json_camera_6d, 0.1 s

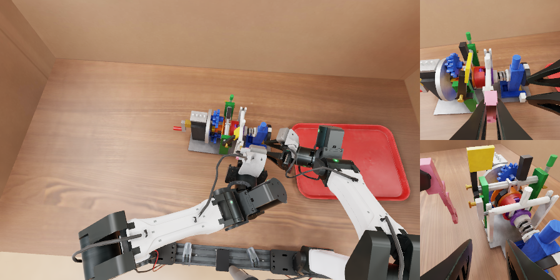R 178 27 757, -83 -19 52, 42 -83 37, 35. L 104 43 696, 11 -68 72, 99 17 2, 11. Camera 868, 2 -40 -92
{"right": {"position": [0.178, 0.027, 0.757], "rotation": [-0.359, -0.527, -0.771, 0.419, -0.829, 0.371], "gripper": 0.035}, "left": {"position": [0.104, 0.043, 0.696], "rotation": [0.133, -0.711, -0.690, 0.986, 0.169, 0.016], "gripper": 0.011}}

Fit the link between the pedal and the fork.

{"right": {"position": [0.178, 0.027, 0.757], "rotation": [-0.358, -0.525, -0.772, 0.418, -0.830, 0.370], "gripper": 0.036}, "left": {"position": [0.105, 0.025, 0.688], "rotation": [0.103, -0.697, -0.709, 0.989, 0.148, -0.002], "gripper": 0.000}}
